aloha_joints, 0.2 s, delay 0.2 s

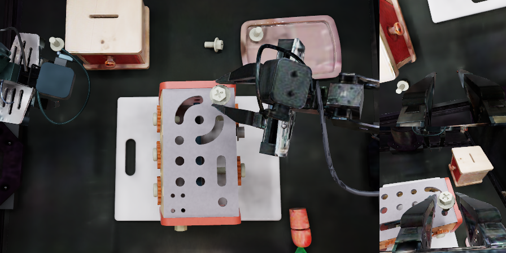R joints -13 -16 36 3 10 -11, 103 -38 243, 20 83 -52, 98 -17 11, 30. L joints 43 -23 50 -10 54 58, 141 269 100, -1 -25 -97, -99 16 -3, 34. Camera 1 4 698, 12 1 -99, 0 -100 -1
[0.747, -0.406, 0.871, -0.176, 0.937, 1.018, 0.55, -0.232, -0.283, 0.632, 0.045, 0.175, -0.188, 0.49]

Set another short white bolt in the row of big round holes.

[1.005, -0.245, 0.757, -0.200, 0.984, 1.329, 0.56, -0.169, -0.207, 0.726, 0.050, -0.187, -0.100, 0.00]
